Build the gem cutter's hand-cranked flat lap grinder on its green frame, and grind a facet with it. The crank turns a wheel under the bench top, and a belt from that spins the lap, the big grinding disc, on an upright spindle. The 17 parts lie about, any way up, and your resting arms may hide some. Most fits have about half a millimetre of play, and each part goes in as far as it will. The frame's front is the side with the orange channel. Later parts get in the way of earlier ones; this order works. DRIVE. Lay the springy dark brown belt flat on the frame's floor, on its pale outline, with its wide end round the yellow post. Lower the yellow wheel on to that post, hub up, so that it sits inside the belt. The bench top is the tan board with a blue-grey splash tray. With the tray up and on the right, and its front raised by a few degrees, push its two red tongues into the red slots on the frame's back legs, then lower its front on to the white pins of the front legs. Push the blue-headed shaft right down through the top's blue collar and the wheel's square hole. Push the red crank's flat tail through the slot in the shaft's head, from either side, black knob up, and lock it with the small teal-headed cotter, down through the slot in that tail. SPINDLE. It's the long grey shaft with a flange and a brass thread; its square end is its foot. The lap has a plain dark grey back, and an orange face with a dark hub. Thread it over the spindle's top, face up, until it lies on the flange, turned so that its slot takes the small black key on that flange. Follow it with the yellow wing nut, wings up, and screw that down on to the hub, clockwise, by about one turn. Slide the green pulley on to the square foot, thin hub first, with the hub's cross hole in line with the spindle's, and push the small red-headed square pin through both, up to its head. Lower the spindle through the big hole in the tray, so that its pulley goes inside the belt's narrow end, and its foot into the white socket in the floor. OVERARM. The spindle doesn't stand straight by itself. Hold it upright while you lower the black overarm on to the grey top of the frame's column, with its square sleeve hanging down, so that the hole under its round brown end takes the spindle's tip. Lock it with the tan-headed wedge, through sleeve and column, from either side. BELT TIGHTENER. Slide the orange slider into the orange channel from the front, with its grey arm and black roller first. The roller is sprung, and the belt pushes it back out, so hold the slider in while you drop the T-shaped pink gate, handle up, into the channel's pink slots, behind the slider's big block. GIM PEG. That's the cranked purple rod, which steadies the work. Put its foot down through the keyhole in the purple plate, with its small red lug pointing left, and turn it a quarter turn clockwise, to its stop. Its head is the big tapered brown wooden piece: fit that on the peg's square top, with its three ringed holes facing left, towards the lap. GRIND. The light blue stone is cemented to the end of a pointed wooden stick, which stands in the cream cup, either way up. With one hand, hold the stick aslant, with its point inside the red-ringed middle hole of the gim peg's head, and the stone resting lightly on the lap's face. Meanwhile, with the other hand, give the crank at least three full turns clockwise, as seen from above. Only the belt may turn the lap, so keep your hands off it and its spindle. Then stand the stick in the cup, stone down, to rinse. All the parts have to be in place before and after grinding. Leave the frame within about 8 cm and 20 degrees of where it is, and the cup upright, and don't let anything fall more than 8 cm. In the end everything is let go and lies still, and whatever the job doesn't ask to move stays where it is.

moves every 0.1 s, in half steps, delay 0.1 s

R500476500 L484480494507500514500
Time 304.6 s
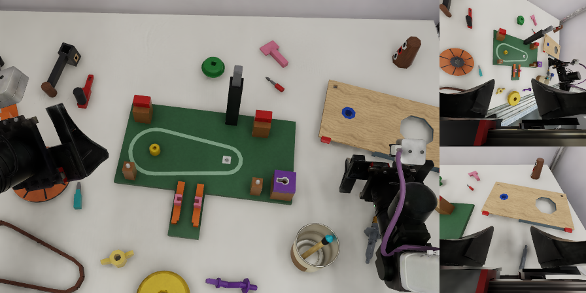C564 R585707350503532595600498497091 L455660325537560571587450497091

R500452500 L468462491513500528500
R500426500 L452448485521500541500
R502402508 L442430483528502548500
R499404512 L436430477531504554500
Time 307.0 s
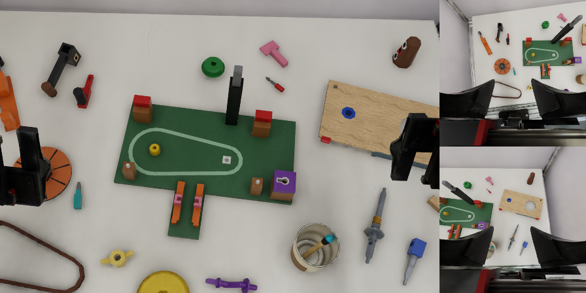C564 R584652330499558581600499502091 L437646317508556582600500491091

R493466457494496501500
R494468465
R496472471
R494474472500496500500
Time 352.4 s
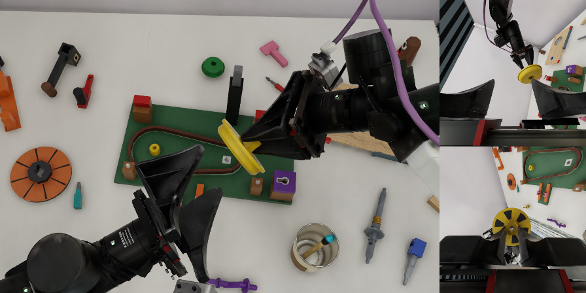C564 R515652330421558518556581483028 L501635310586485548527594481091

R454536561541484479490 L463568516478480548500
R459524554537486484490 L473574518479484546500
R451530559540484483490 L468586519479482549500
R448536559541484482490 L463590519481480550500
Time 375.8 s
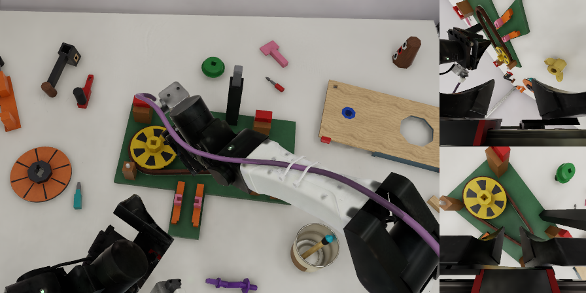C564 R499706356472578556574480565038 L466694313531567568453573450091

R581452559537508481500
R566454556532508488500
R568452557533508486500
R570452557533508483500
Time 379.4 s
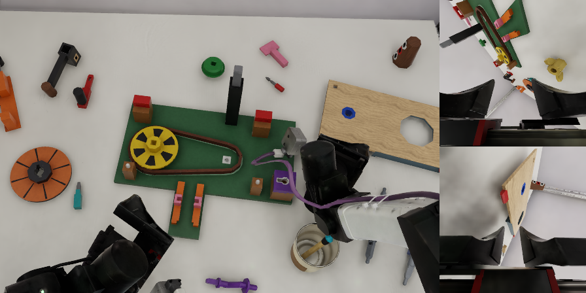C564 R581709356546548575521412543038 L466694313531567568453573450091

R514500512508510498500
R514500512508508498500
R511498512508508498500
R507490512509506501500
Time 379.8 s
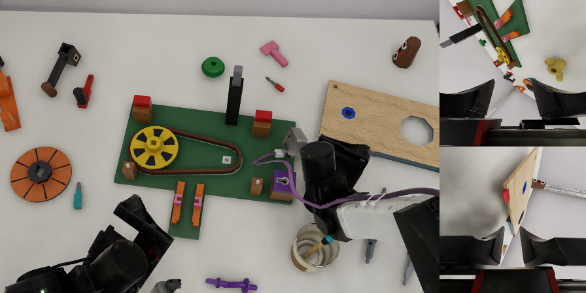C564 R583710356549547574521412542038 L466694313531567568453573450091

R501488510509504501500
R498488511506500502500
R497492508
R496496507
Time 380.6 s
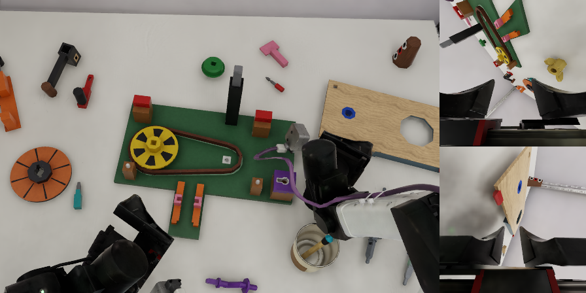C564 R583708357550544575522410538038 L466694313531567568453573450091

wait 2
R504494505499502516500
R511486512499504533500
R516484513501506549500
R514478512504508558500
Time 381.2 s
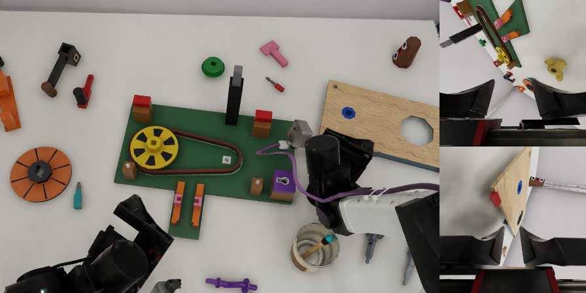C564 R586708359548549573530413538038 L466694313531567568453573450091

R505486503504506563500
R498498499499506562500
R496506492498506564500
R492504490497508565500
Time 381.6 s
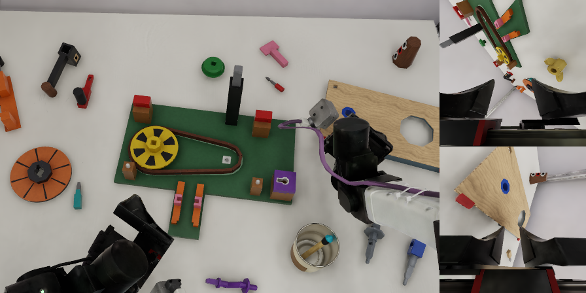C564 R589706361539556573552421533038 L466694313531567568453573450091

R491500489497510565500
R486494488499512567500
R484492487500512565500
R482494483499512567500
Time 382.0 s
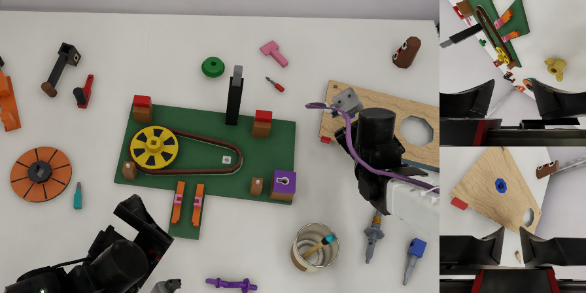C564 R591706360526567570576441528038 L466694313531567568453573450091

R479492481497512565500
R478490483497514565500
R475486483497514565500
R473484482497514565500
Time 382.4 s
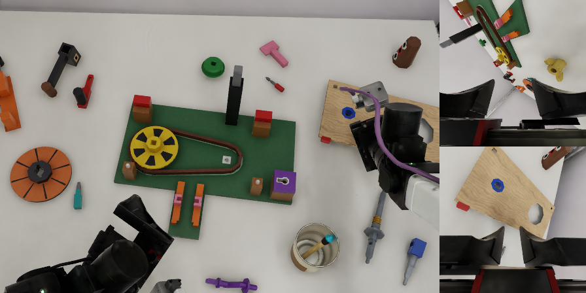C564 R591707358515572567589461522038 L466694313531567568453573450091

R473484479497516565500
R470482480497516565500
R469478482497516565500
R468476483497516565500
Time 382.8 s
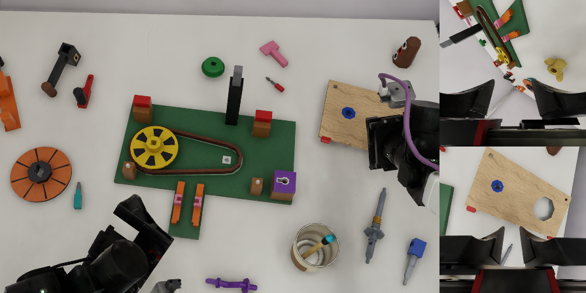C564 R591706356501576565598487513038 L466694313531567568453573450091

R470474484497516565500
R468472486497516565500
R467472488497516565500
R469470489497516565500
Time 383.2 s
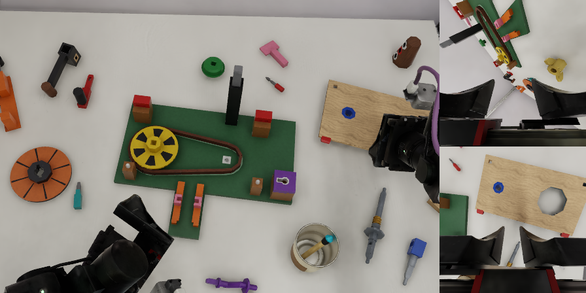C564 R590705355486575565598517501038 L466694313531567568453573450091

R469472492497514565500
R469472492496514564500
R471476493494514566500
R473480494493514565500
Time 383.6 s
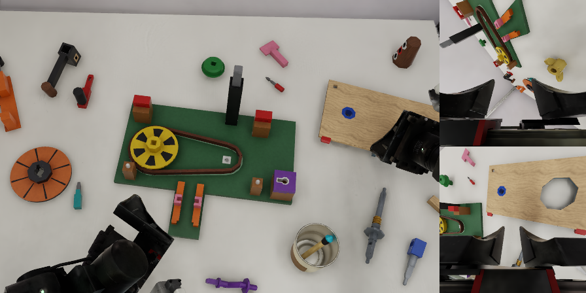C564 R589702354474570567590542490038 L466694313531567568453573450091

R474488495492514567500
R478494497489512567500
R480494501491512568500
R485492504493512568500
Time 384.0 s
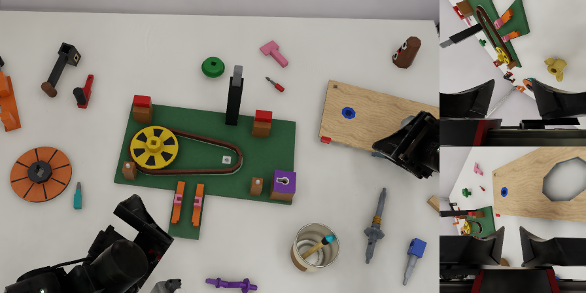C564 R589703353463565566574564479038 L466694313531567568453573450091

R490492508497512565500
R492494512497510565500
R493504510497508565500
R494512508497508565500
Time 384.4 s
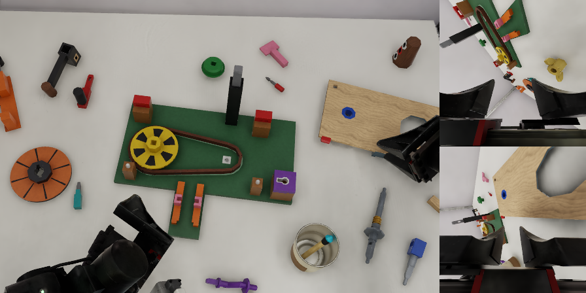C564 R590705355453556568551580469038 L466694313531567568453573450091

R489504505500504550500
R486502503502500540500
R481502499503498531500
R481510497502496530500
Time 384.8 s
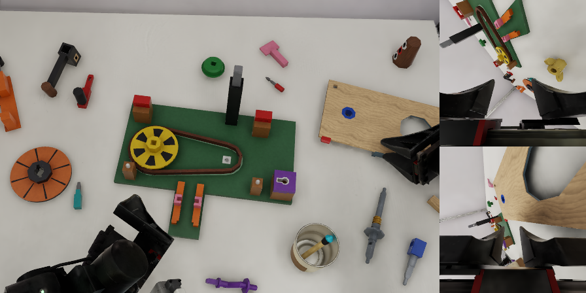C564 R592707357448549570535587466038 L466694313531567568453573450091

R483518493498498528500
R483518489499498526500
R482516488499498523500
R480516487499496523500
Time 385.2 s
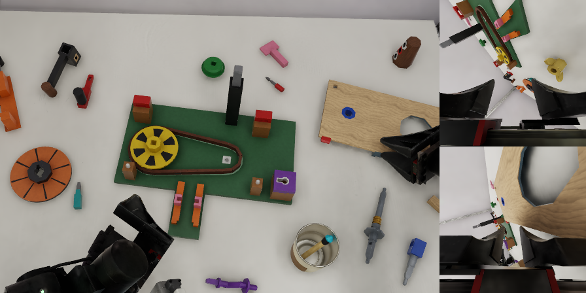C564 R592709359445544571527590465038 L466694313531567568453573450091

R481516485497496522500
R479516484497496519500
R479516481496496514500
R479516481495496511500
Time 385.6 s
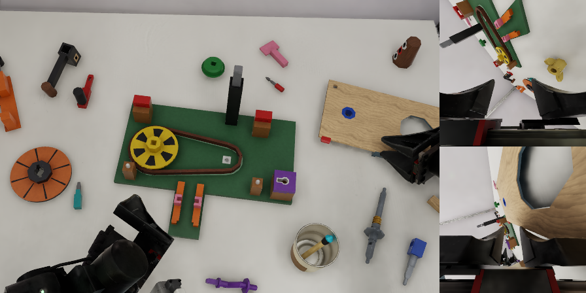C564 R592709359443539572522592467038 L466694313531567568453573450091

R478516478493496510500
R478516478493496510500
R478516478493496510500
R480516479493496510500
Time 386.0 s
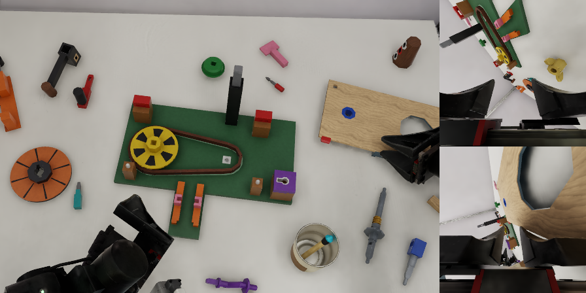C564 R592709359443539572521592468038 L466694313531567568453573450091

R482516481492496509500
R484516484490496508500
R487514487491498506500
R493504493495498504500
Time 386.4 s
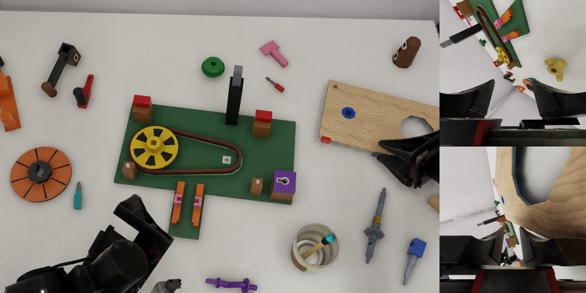C564 R591711358441538571519592467038 L466694313531567568453573450091

R496504492495500504500
R494504494495500504500
R494504494495498504500
R494504494
R487494498499496487500
R476484503501492474500
R471480504503490459500
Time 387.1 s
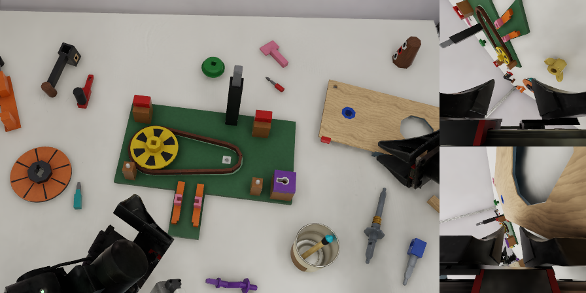C564 R590711357441539571522592467038 L466694313531567568453573450091

R467474509507488447500
R482468517518488437500
R498462521524488432500
R509462523528488430500
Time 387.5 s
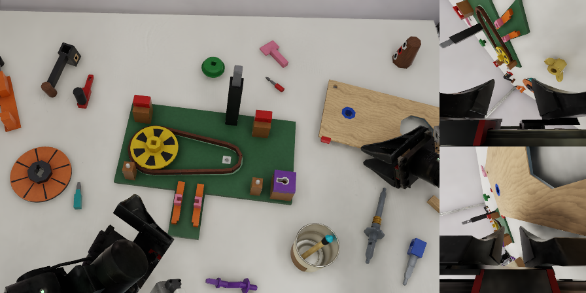C564 R582711355443553563542585467038 L466694313531567568453573450091

R509462523526488428500
R511462524529486428500
R513458523529486428500
R518456524531484429500
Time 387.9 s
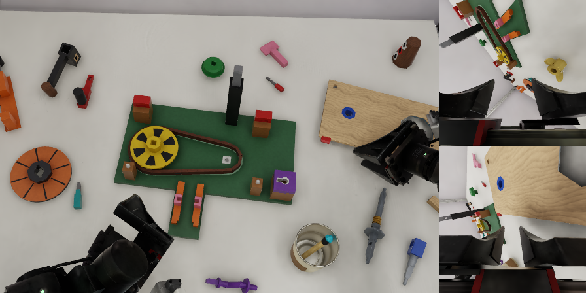C564 R580711354452564561565572476038 L466694313531567568453573450091

R521456523529484428500
R521454523529484428500
R523454523528484430500
R525450524529484431500
